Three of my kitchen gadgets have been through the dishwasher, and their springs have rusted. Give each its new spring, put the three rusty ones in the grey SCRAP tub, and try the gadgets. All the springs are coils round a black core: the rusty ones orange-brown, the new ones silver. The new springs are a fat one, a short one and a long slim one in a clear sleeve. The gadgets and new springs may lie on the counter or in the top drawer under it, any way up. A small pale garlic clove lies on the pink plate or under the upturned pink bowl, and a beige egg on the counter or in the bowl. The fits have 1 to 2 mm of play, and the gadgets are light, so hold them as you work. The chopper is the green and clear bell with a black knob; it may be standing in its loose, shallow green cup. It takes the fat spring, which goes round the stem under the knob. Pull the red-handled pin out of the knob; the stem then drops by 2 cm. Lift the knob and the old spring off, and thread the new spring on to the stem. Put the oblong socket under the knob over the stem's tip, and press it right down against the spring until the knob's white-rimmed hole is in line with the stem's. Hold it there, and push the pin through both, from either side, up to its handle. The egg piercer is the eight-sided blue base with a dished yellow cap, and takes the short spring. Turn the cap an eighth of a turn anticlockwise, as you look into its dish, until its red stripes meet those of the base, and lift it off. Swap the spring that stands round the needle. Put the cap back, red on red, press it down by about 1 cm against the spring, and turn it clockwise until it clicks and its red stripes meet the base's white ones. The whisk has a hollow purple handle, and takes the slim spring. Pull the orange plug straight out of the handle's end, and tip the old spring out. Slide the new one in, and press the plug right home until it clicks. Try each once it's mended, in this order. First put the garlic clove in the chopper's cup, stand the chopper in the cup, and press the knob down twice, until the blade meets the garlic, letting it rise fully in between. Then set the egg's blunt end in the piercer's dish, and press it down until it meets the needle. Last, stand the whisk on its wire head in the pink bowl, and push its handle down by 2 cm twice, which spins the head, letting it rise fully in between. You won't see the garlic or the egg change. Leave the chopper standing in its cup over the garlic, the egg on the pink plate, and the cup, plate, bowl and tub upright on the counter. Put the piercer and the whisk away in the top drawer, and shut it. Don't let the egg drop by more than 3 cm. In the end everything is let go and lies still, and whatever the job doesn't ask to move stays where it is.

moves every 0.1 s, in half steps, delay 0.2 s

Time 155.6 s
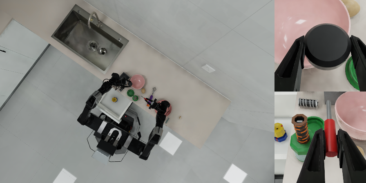C587 R520825255421526556558501581011 L487839292588547497496500400042

R512498502 L423522603500468500490
R510498502 L419522599500470500490
R508498500 L415520595502470498490
R508500500 L409520593502470496490
